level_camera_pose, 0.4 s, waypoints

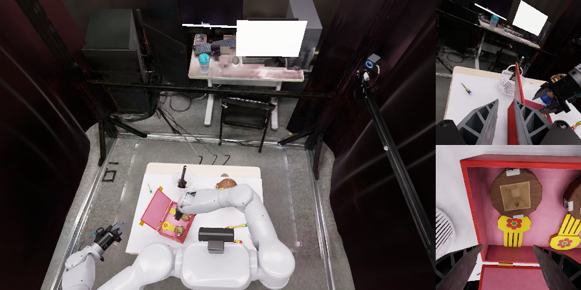R -236 1378 442, -36 92 14, -35 1 -94, 58. L -479 1228 330, 47 32 83, 86 -40 -33, 17. Camera 1518, -1 84 54, 100 1 0
R441844361464592514465501406058 L380807332547532583586460467017

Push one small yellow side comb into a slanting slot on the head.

R441846359464592514464500407058
